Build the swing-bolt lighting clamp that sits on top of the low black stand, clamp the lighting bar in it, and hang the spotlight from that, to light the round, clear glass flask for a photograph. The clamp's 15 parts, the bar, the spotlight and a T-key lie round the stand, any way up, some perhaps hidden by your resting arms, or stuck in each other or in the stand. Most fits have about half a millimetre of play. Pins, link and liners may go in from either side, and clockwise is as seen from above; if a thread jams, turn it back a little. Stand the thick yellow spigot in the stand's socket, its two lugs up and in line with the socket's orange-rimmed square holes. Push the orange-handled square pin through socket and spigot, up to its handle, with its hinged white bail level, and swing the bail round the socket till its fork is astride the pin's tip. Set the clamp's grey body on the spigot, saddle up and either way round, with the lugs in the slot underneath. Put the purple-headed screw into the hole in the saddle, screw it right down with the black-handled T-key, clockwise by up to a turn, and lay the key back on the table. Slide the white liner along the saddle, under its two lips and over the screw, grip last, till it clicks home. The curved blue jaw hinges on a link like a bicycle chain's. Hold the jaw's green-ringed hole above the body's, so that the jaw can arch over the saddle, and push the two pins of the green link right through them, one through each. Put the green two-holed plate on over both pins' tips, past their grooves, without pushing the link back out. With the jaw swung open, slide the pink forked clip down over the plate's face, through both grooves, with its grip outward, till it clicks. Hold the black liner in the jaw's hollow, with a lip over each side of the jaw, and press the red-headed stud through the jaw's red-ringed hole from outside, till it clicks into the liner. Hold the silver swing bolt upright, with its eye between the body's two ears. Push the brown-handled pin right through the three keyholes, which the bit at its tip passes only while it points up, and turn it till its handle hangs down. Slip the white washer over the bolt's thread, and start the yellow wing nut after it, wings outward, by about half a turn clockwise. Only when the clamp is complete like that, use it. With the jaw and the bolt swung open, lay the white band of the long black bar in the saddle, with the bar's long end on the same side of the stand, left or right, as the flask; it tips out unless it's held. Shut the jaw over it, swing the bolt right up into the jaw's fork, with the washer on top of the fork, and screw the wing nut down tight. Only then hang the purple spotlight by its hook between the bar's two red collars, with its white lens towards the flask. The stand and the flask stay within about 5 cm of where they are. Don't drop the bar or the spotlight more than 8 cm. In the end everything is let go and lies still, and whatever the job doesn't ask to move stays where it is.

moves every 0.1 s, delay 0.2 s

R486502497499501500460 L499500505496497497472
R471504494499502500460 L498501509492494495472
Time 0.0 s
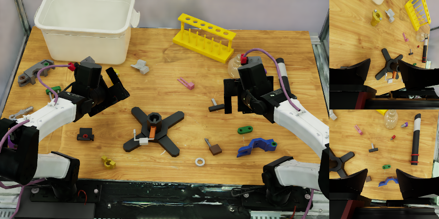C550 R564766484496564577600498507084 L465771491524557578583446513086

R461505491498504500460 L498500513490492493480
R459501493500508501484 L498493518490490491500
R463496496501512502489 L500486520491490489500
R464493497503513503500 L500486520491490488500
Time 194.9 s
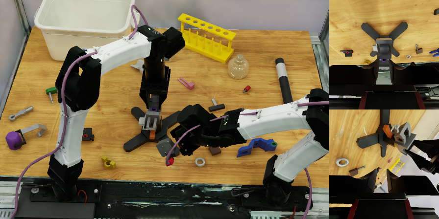C550 R521776467455568558454427551033 L496769483502599514599499489030

R511504517490520507539 L494471498502501499500
R514506519488523507512 L487464500504501498500
R514509516488522506508 L471474499506501498500
R514510512488520505500 L460479499509502497500
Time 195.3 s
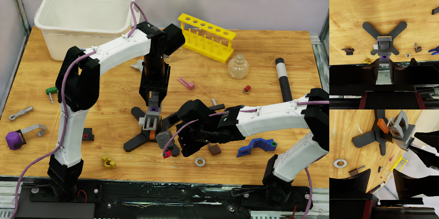C550 R523775472460569560469428562077 L495764483502599514599500489030

R512509509489518504500 L454486502511502497500
R512509509489517504500 L452493505512503497500
R512508510490517504500 L457498509513504497500
R513509510490517503500 L459502510513505498500
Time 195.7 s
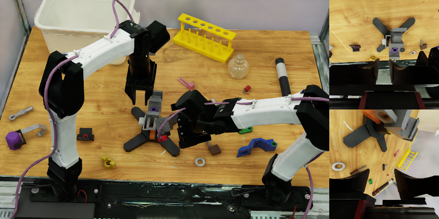C550 R525776476466572560483432572077 L483760480503598520600499490030

R512509509490517503500 L458501511515506497500
R512509509490517503500 L458499512516506497500
R512509509490516504500 L458498512515506497500
R513508509490517504500 L459497512515506497500
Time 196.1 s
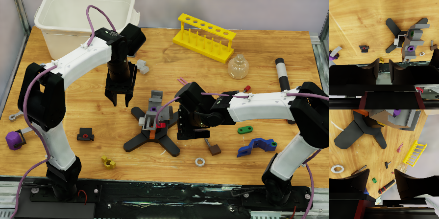C550 R528777480472575560498437578077 L468762480504596528599499489030

R512508509489517504500 L459499512515507498500
R511508508489517504500 L460501510514508498500
R512509508489516504500 L460500510514508497500
R513510507489516503500 L462499511515509497500
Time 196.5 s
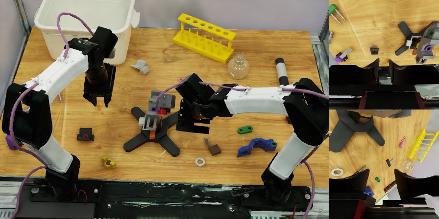C550 R530778484477578558515444581077 L453762480504592538600500490030

R513510507489516503500 L463500511515509497500
R512509507489517503500 L463499510515511497500
R512509507489517504500 L463499511515511497500
R512509506489517504500 L463498512515512498500
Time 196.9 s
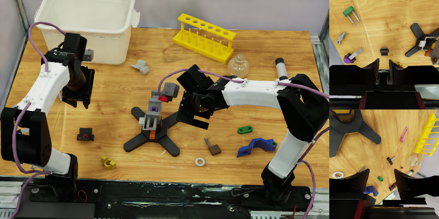C550 R533779488482582555530451582077 L438764480505588547600499491030

R514509508488519504500 L479498512513512498500
R515510509487521505500 L495497512510512499500
R516510511486523506500 L506496512508512499500
R516511510485524506500 L508496511507510498500
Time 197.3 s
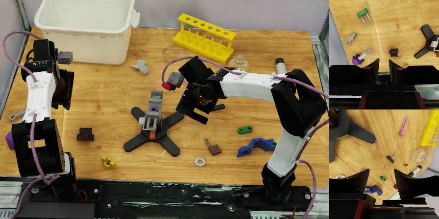C550 R536780492487585551547460579077 L427764480506585553599499490030

R516511509485524506500 L507496510506508498500
R515511508485524506500 L506497510506506498500
R516511507484524506500 L505497508505505499500
R516511507484524507500 L503498506504503499500
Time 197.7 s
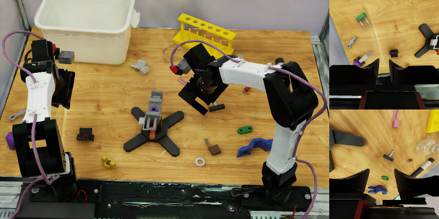C550 R540781498492589545567471569077 L428764481510583555599499484030

R516511507484524507500 L502498503
R515511506484524507500
R514510505484524507500
R513510504484522506500
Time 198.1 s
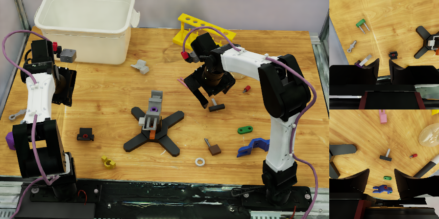C550 R544783504494593536583484553077 L429763483513581558598499480030

R511509499486517505500 L499501499
R508511496488512503500
R506512493490509502500
R504513494491507502500
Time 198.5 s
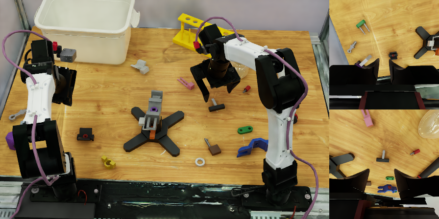C550 R547784508495596529592494538077 L429763483513580558598499480030

R505514496492507501500
R506514497493506501500
R506513498493506501500
R505510497494505501500
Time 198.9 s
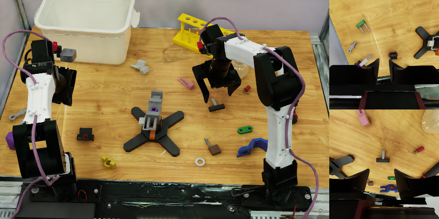C550 R548787508494597525595497533077 L429763483513580558598499480030

R504508497495504501500
R503506496496502500500
R503505496496501500500
R503505496496501500500
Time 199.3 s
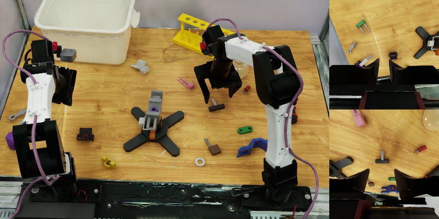C550 R548788508494597524596499529077 L429763483513580558598499480030

R503505496496501500500
R503505496497501499500
R503503496497501499500
R501501497
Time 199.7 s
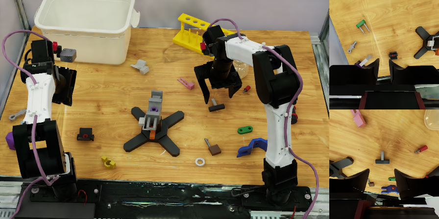C550 R548789508494597522596499529077 L429763483513580558598499480030

R501500498
hold
hold
hold
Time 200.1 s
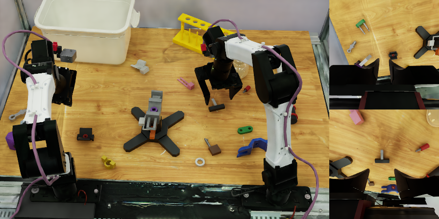C550 R549789507495598520596499528077 L429763482513581558598498480030

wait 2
R500509501
R499517501502500501500
R498523501
R498525501
R498522502
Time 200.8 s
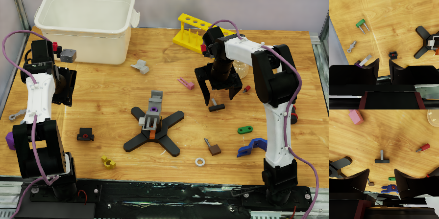C550 R549792507495598520596499528077 L429763482513581557598499480030

R497518503
R498516503
R498516502
R498516501
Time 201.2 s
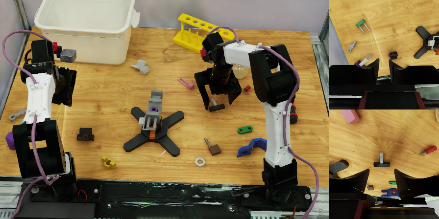C550 R549796508494598521596499528077 L429763482513581557598499480030

R499517500
R499514499
R499511499
R499508499
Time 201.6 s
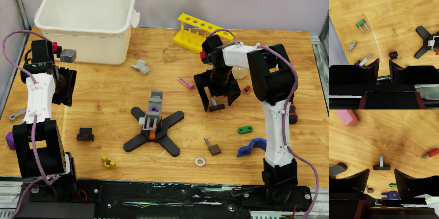C550 R548799508494598521596499528077 L429763482513581557598499480030

R499506499
R500506498
R500506498
R499504498
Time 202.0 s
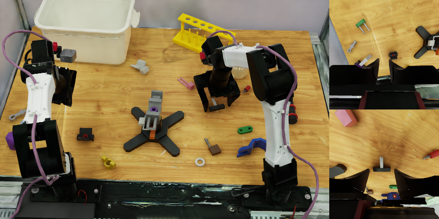C550 R548800509494597522596500528077 L429763482513581557598499480030

hold
hold
hold
R499500499500499500460
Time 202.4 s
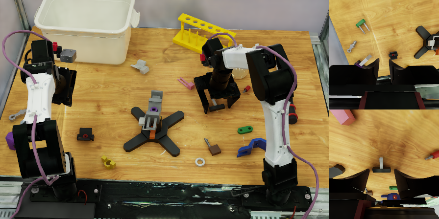C550 R548801508494597522596500528077 L429763482513581557598499480030

R500500499500499500460
R500499499500500500460
R501499499500500500460
R500499499500500500460
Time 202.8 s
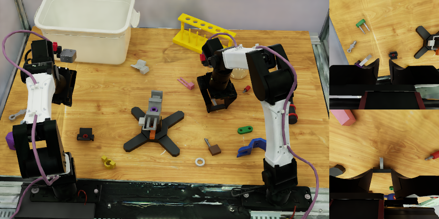C550 R548801508494597522596500528055 L429763482513581557598499480030

R500499499500500500460
R500499499
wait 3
R501486499 L515499499500498498500
R501472499499501500490 L530497498500496495500
R501458498 L543496498500494493500
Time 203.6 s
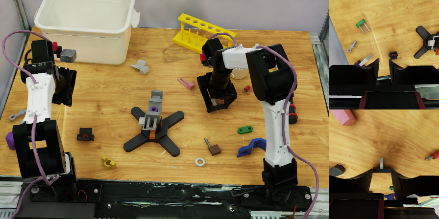C550 R548801508494597522596500528055 L430764482513581557598498481030

R500459500 L533496498500494494500
R498461501499505504490 L530496499500490493500
R497469497496509507490 L531496501501488493500
R497474493492512508490 L540494501501488492500
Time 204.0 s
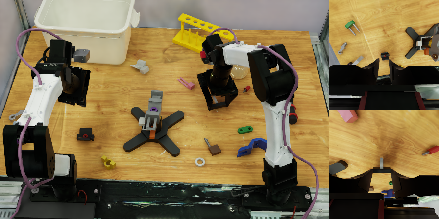C550 R548795507494598520596500528055 L441763481516581556598493482030

R497475493491513509490 L546493502502488491500
R497474493491514510490 L543492504502486491500
R496476492490514510490 L542490506503485491500
R495477491490514510490 L544487508503485490500
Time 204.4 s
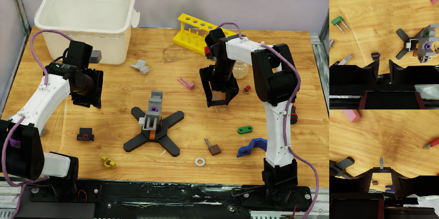C550 R548791505489599513598509517055 L455763479518582555598487487030

R495476491489514510490 L545485509504485490500
R494477491489514510490 L545485509504485489500
R494477491489514510490 L546486509504485489500
R494478491489515510490 L546486508504485489500
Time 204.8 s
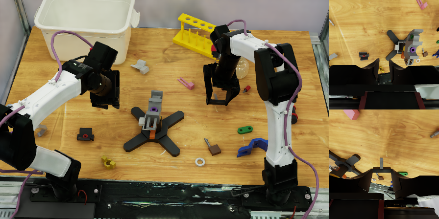C550 R547787502482598505598518503055 L469762478519581555598481495030

R494478490489514510490 L546485509505485489500
R494477491488515511490 L547485508505485489500
R494476491488515511490 L547484508505485489500
R494476492489514511490 L543485508504486490500
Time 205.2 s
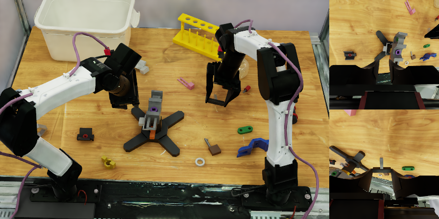C550 R545784499474596497596526486055 L485761478520580557596473505030

R493476491489514511490 L544485508504487490500
R493474490488515512490 L544486507504487490500
R493475491489514511490 L540487506504488491500
R494474490489514511490 L541487505504489490500
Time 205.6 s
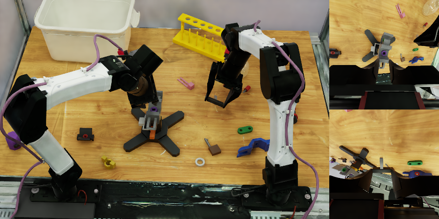C550 R544781497466594491591531473055 L496760478520578559594467512030

R494473489489514511490 L542487506503488490500
R494473488490514511490 L544486506503488490500
R494473487489514511490 L547486505503488490500
R494473486488514511490 L545488503503488491500
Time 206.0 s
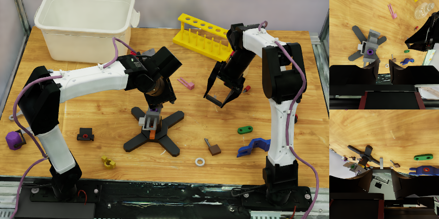C550 R543778495456589488583535456055 L512758479521576561589459520030

R493473486488514511490 L543488502503489491500
R494474486488514511490 L540489502503489492500
R494475487489513511490 L535490502502490493500
R495475489490511510490 L529491502502490495500
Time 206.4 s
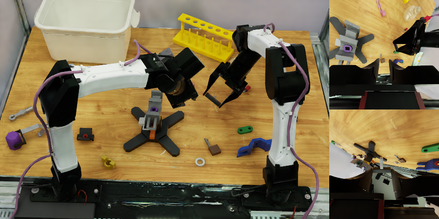C550 R542775493449585485575536445055 L525756479523574563584452525030

R495477490491510509490 L522492502502491496500
R496479492493508508490 L515494501502493498500
R496480491493508508490 L509499503502495499500
R496480492493508507490 L505501505503496500500
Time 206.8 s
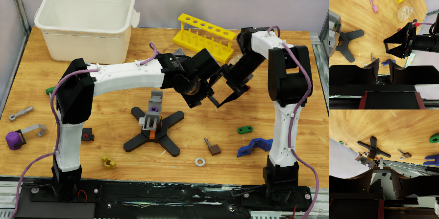C550 R541772491442580484567536435055 L535755479523573564579447531030

R497480492494508507490 L503503507503497501500
R497480493494507507490 L504503508503497500500
R497480494495507507490 L506502509503497500500
R497481495495507507490 L507501509504498499500
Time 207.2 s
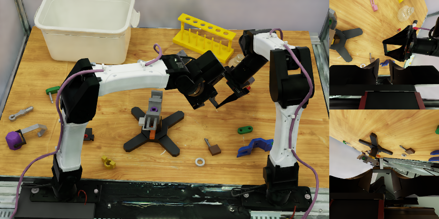C550 R540770489438577484562535430055 L536757479522574564579448533030

R497482494495506507490 L507499509504498499500
R497483496496505506490 L505497508504498498500
R498484498498504505490 L503495507504498499500
R498485499499503504490 L502495506504498499500
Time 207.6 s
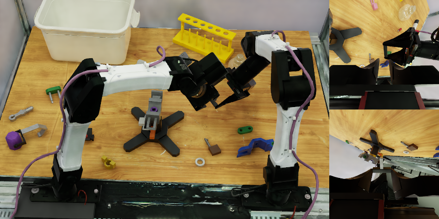C550 R540769488435575484557534425055 L537759480522574564579448533030

R499486498499502504490 L501495506503498500500
R499486499500502504490 L500496506503498500500
R499487499500501504490 L500496506503498500500
R499488499500501503490 L500496505503498500500
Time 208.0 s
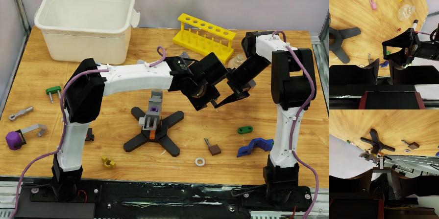C550 R539768488434574484556534424055 L538759480522573564578447533030

R499491498 L500496504503499499500
R499495498 L501497503
R500497500 L501498501
hold
